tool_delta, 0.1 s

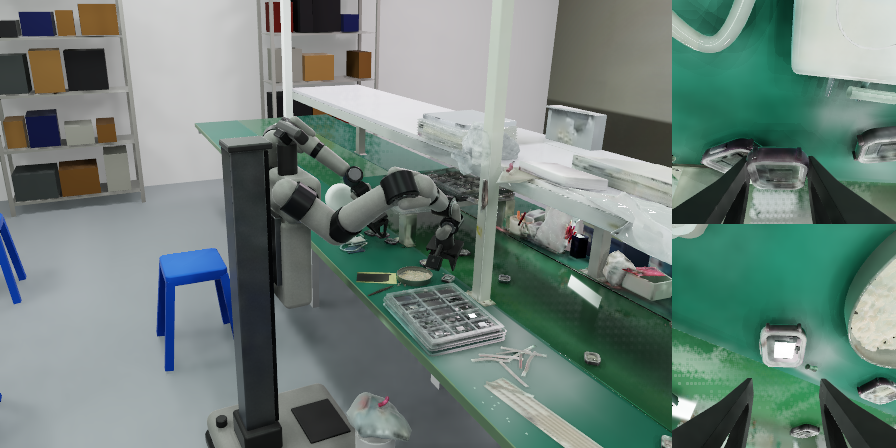R 354 772 1728, 18 94 31, -85 -1 52, 41. L 167 797 2080, 35 92 20, -49 -1 87, 36. Base. Camera 830, 0 34 94, 100 0 0

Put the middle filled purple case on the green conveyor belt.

R508494488503499503501 L512483494501500502493 B500500500
